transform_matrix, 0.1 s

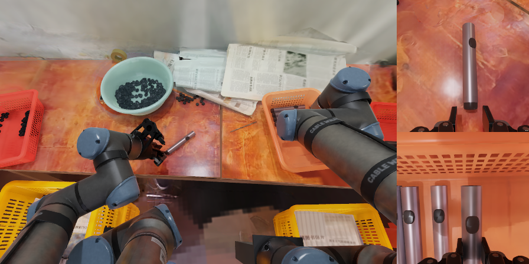R 428 -372 60, 0 -6 -100, -99 -14 0, 23. L 346 159 54, 31 -33 -89, -73 -68 0, 32. Camera 74 -2 750, 46 4 -89, 5 -100 -2
right matrix: 0.137 -0.991 0.004 0.428 -0.989 -0.137 -0.056 -0.372 0.056 0.003 -0.998 0.060; gripper: 0.023
left matrix: 0.605 -0.735 0.305 0.346 -0.657 -0.678 -0.329 0.159 0.449 -0.002 -0.894 0.054; gripper: 0.032

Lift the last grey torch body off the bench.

right matrix: 0.139 -0.990 0.005 0.428 -0.989 -0.139 -0.055 -0.372 0.056 0.003 -0.998 0.026; gripper: 0.000
left matrix: 0.606 -0.735 0.304 0.359 -0.658 -0.678 -0.328 0.140 0.448 -0.001 -0.894 0.019
